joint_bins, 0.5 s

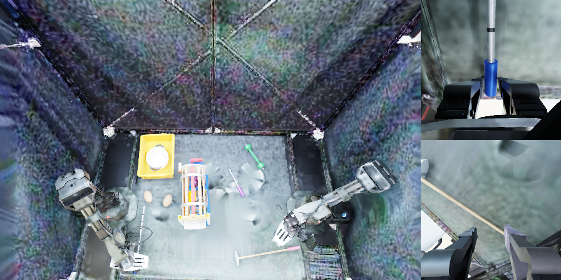R joints 26 -33 53 12 57 -114, -124 -286 115, -25 12 -96, 68 -69 -26, 32. L joints -58 -4 47 -6 39 -144, -261 330 33, -17 -1 -99, 1 -100 1, 18. Camera -225 -6 1236, 45 2 -89, 2 -100 -1

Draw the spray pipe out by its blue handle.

138 130 130 133 136 65 126 127 129 128 128 128 127 0
